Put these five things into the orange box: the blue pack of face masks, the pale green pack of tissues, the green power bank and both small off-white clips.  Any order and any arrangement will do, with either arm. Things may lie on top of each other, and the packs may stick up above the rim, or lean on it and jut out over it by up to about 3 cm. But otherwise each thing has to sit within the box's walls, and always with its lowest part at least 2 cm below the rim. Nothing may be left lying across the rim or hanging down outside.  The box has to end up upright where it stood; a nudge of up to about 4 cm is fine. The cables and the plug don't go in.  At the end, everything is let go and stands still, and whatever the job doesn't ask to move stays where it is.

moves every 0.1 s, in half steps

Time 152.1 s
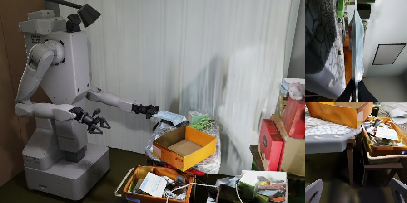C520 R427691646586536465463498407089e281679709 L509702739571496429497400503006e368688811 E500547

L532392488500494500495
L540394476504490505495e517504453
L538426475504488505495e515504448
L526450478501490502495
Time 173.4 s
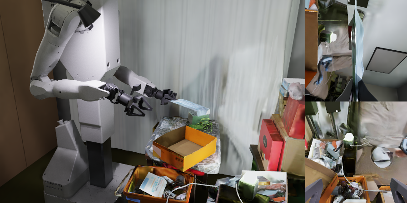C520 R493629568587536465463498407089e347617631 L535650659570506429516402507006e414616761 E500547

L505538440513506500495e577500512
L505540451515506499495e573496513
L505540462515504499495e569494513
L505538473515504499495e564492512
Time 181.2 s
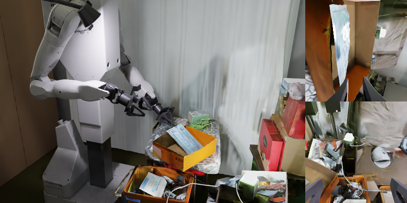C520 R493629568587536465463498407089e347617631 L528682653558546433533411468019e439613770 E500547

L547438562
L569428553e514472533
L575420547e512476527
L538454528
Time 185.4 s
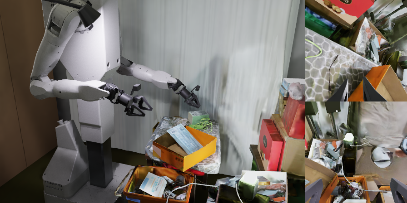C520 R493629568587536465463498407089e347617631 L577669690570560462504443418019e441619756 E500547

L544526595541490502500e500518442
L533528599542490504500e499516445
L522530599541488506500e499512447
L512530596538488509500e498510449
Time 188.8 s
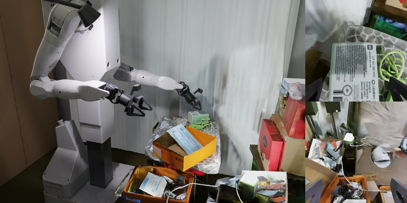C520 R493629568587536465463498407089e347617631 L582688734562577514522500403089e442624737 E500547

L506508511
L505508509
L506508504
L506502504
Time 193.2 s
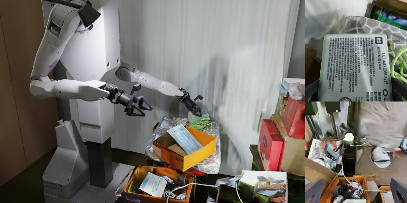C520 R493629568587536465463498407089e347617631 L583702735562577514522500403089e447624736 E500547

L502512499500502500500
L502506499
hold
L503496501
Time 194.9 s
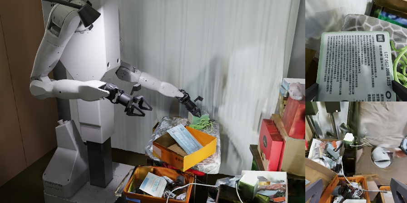C520 R493629568587536465463498407089e347617631 L583703735563577513521500402081e447624737 E500547

L500496500500500500492
L500496500500500500492
L500496500500500500492
L498476507
L496456512
L499418513502500493490
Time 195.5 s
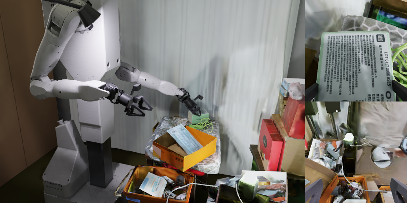C520 R493629568587536465463498407089e347617631 L583699735562577513521499402081e445624738 E500547

L501394521504498488490
L500378511503500486490
L497376499503502484490
L488392462503510484490
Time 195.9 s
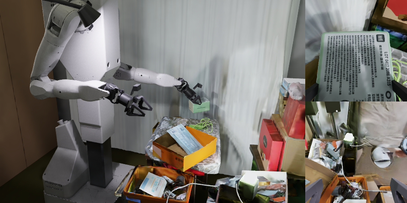C520 R493629568587536465463498407089e347617631 L583676736570570514520499402081e438624741 E500547

L475414433501516487490
L469456422502518493490
L468488425502516499490
L473500433501514502490
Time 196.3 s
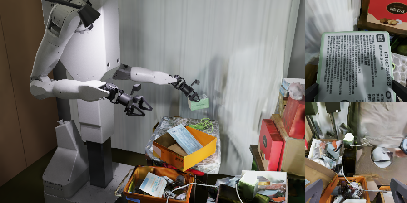C520 R493629568587536465463498407089e347617631 L578669722574567507509500400081e432624743 E500547

L483496455500510500490
L484490451499510498490
L479494439499512498490
L477492427499516498490e493494509
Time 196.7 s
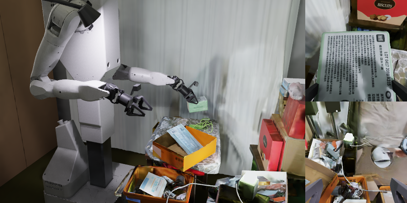C520 R493629568587536465463498407089e347617631 L575669713574567502502501400081e431624743 E500547

L482496445497512499490e495494510
L482494453500510500490
L485490454501512497490
L481490437501514497490
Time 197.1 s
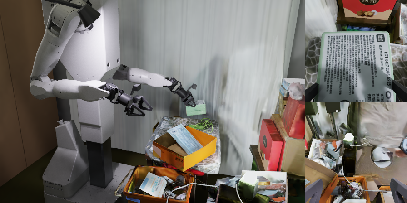C520 R493629568587536465463498407089e347617631 L570670699574567494491501400081e430624743 E500547

L484492446497512499490
L486490452500510500490
L484490446500512500490
L480490429499516498490
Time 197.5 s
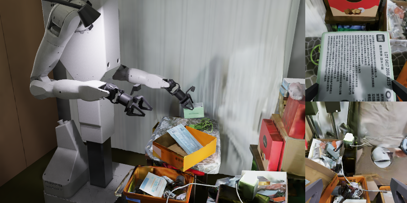C520 R493629568587536465463498407089e347617631 L566671690573568489484501401081e429624743 E500547

L486490445497512499490
L489488453499510498490
L488486445499512498490e514496503
L483486427499514498490e518496502
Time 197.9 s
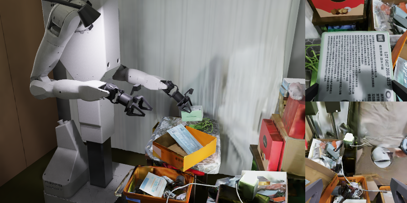C520 R493629568587536465463498407089e347617631 L561671675571568480473500404081e430624742 E500547

L489486447499510498490
L493486453499510496490
L491488448499512498490
L482490430499516498490
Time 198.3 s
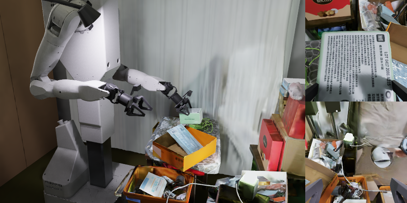C520 R493629568587536465463498407089e347617631 L558671664569568474465500406081e432624742 E500547

L487490447499512498490
L491492452499510498490
L487492443499512498490
L484490429499514498490
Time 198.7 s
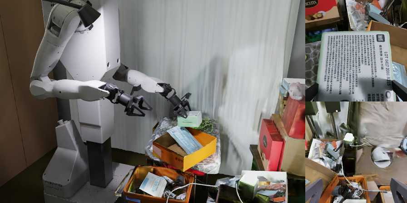C520 R493629568587536465463498407089e347617631 L555671655567567470458501409081e434624740 E500547

L485492444498510501490
L489490447498510501490
L486492439499512498490e524496489
L483490427499516498490e529496485
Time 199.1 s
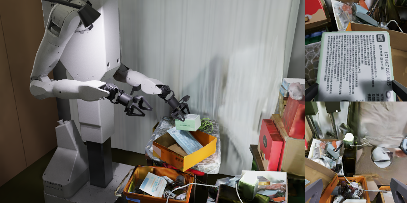C520 R493629568587536465463498407089e347617631 L550671641564567462449501414081e438625737 E500547

L489490448499510498490
L493490453499508498490
L490492444499512498490
L479490422498516501490
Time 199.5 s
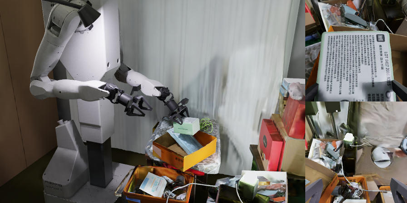C520 R493629568587536465463498407089e347617631 L546672631560568457441501419081e441625734 E500547

L485488442498510501490
L490486444497510499490
L485492437499514498490e528496479
L483494425500516500490
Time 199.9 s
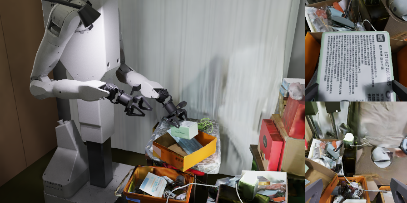C520 R493629568587536465463498407089e347617631 L542673619556568452434501425081e445625730 E500547

L490490444497510499490
L494504451498508501490
L489524448501510502490
L484540440504512505490
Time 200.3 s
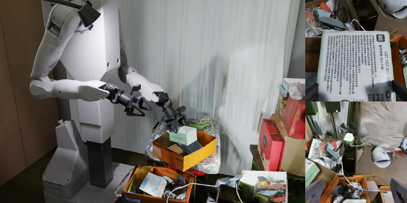C520 R493629568587536465463498407089e347617631 L539677609551569449429501430081e449625725 E500547

L489518455501506502490
L499522475501502502490
L504542488503500503490
L504564492507500506490
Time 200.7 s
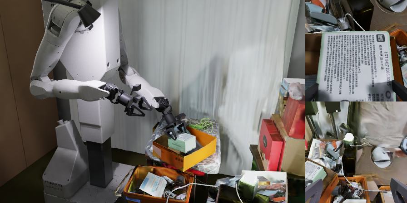C520 R493629568587536465463498407089e347617631 L538686606548572450427501431081e451625720 E500547

L499546492504502505490
L497530486501502504490
L503522486501500502490
L504522488
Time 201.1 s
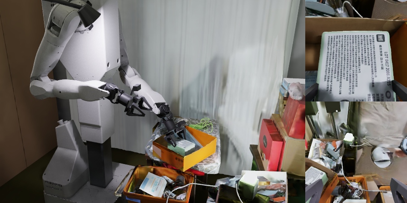C520 R493629568587536465463498407089e347617631 L538695605546575452427501432081e452624716 E500547

L500518489501500502490
L497516493
L498510490501500502490
L502504489
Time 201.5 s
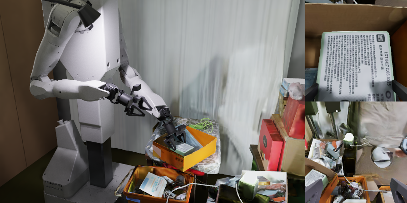C520 R493629568587536465463498407089e347617631 L538700606545576453427501432081e453624714 E500547

L502502489
L500502489500502500490
L499506492
L500500489
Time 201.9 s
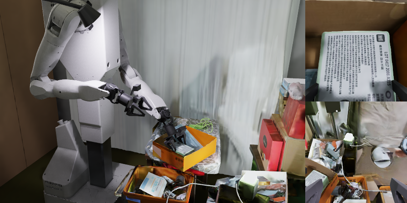C520 R493629568587536465463498407089e347617631 L538702605544577454427501432081e453624713 E500547

L501494491
L499494492
L498494494
L498494494
L500494494
L498494494
L498492494
L498494494
L498494494
L498494494
L498494494
L498494494
L500492494
L498494494
L498494494
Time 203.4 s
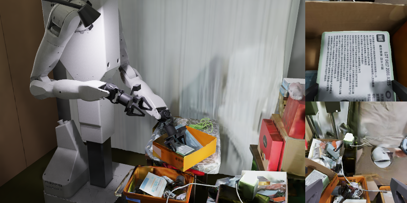C520 R493629568587536465463498407089e347617631 L538702605544577453427501432081e454624712 E500547

L499494496
L499496498
hold
L500496500
L499494498
L499496498
hold
L499496498
L499496498
L499496498
L499494498501500502514
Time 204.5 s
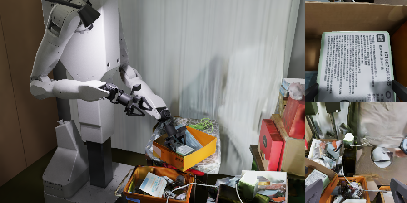C520 R493629568587536465463498407089e347617631 L538702604544577453427501432082e453624712 E500547

L500496500501500502510
L500496500498500501507
hold
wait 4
L501512502
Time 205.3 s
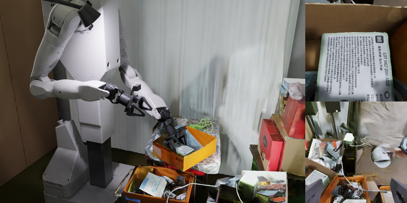C520 R493629568587536465463498407089e347617631 L538702604544576452426500432089e454624712 E500547

L500526500
L501504502
L499472498
L500436496
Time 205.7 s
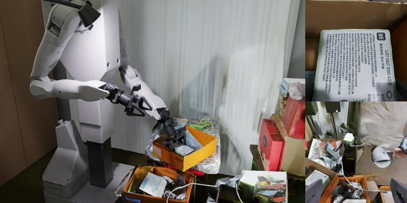C520 R493629568587536465463498407089e347617631 L537701603543576452426500433089e453624712 E500547

L502422499
L511412513496498495500
L516412526493498492500
L511450524495498493500
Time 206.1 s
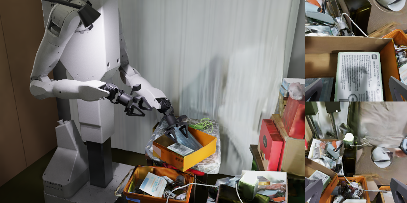C520 R493629568587536465463498407089e347617631 L539685602546573449426499433089e452624717 E500547

L504488518
L500506511
L496504506
L498502505
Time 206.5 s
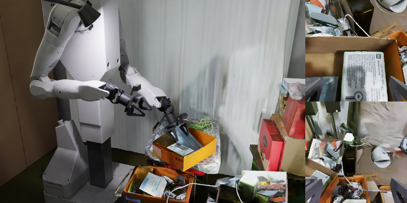C520 R493629568587536465463498407089e347617631 L540683605547572449427500432089e452624719 E500547

hold
hold
hold
L507498529502496499460
L514496559500490500460
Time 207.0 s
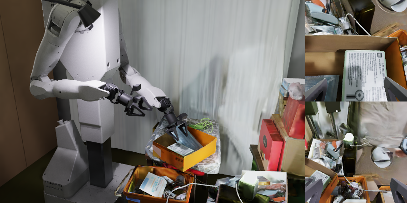C520 R493629568587536465463498407089e347617631 L540683607548572450428500431066e451624720 E500547

L514500565500490500467
L519502574502488499487
L518496572500488500500
L517494575500488500500
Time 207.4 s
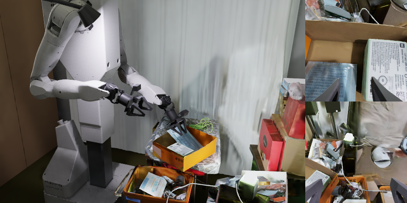C520 R493629568587536465463498407089e347617631 L543684619551572454433500426041e448625727 E500547

L512498555502492499500
L510498556500490500500
L515492563497488499500
L517492573499488498500
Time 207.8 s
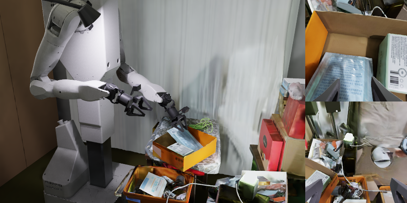C520 R493629568587536465463498407089e347617631 L547684632555572458439500421041e445625733 E500547

L514498559502492499500
L516498560502490499500
L517492562500488500500
L518492572497488499500
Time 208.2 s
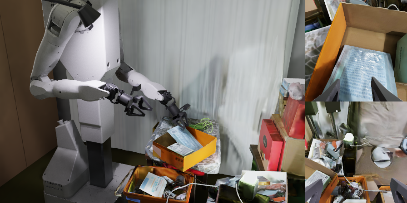C520 R493629568587536465463498407089e347617631 L550684644558572462446500416041e442624739 E500547

L511496553499492498500e494490534
L511498558502492499500
L515494563500490500500
L521488573497488499500
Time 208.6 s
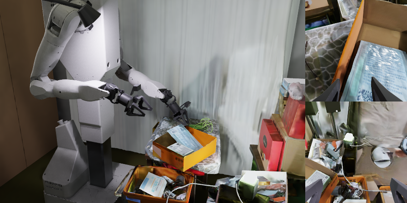C520 R493629568587536465463498407089e347617631 L552684654560572466450500413041e441623744 E500547

L514494559499490498500
L513496557502490499500
L514494559500490500500
L517492568499488498500
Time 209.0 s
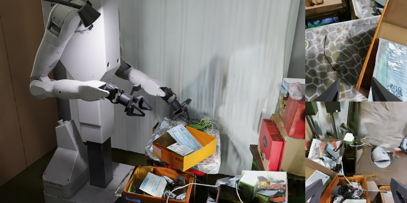C520 R493629568587536465463498407089e347617631 L556684668563572471458500409041e438622749 E500547

L514494555499492498500
L513496557500490500500
L518492564499488498500
L518492572499488498500
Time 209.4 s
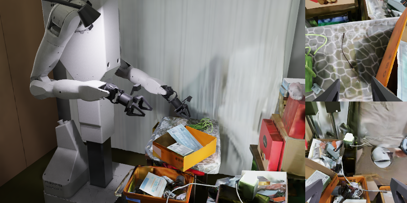C520 R493629568587536465463498407089e347617631 L559684680566571476465500406041e436621753 E500547

L512496555502492499500
L512494555500492500500
L516492560499490498500
L517494573499488498500
